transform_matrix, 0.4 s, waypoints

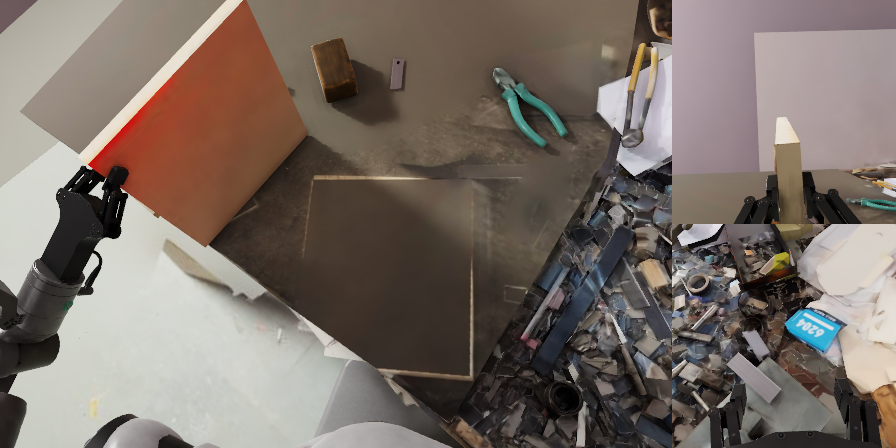R 360 -537 139, 71 40 -58, 48 -88 -2, 72. L 244 434 256, 89 -25 38, -29 -96 3, 19. Camera 137 51 702, 28 24 -93, 38 -92 -13
right matrix: 0.514 0.480 0.710 0.360 0.265 -0.877 0.401 -0.537 0.816 -0.017 -0.578 0.139; gripper: 0.072
left matrix: -0.359 -0.289 0.887 0.244 0.141 -0.957 -0.255 0.434 0.923 0.033 0.384 0.256; gripper: 0.019

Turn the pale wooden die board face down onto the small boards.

left matrix: -0.254 -0.247 0.935 0.278 0.538 -0.840 -0.075 0.549 0.804 0.484 0.346 0.231; gripper: 0.000
